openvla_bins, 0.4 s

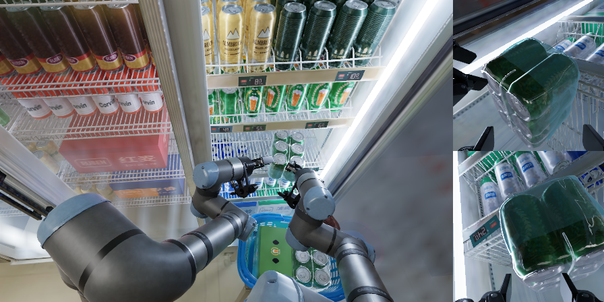R 282 62 905, 14 -25 96, -88 -48 0, 52. L 147 44 913, 70 -9 71, -67 29 69, 87. Camera 890, 0 -60 -80

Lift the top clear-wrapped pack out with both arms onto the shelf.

120 140 131 126 140 111 153 120 135 123 128 126 134 255
